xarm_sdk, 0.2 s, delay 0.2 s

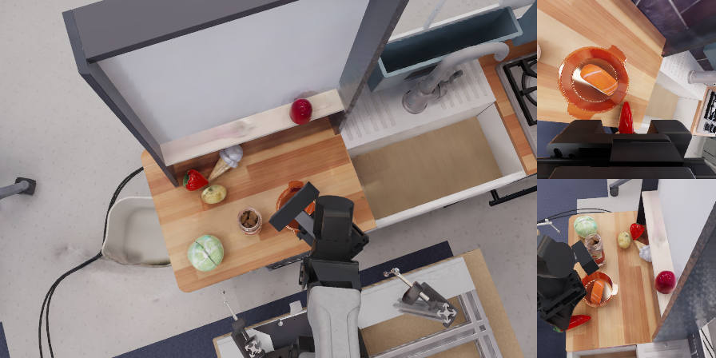R 185 -140 32, 37 -32 -87, 36 -81 46, 22. Camera 154 41 966, 19 -7 -98, -29 -96 1
arm.set_servo_cartesian([184.7, -139.9, 31.7, 152.2, -10.8, 29.6])
arm.set_gripper_position(258)

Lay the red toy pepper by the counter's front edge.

arm.set_servo_cartesian([186.4, -138.9, 29.8, 152.4, -11.0, 28.9])
arm.set_gripper_position(5)
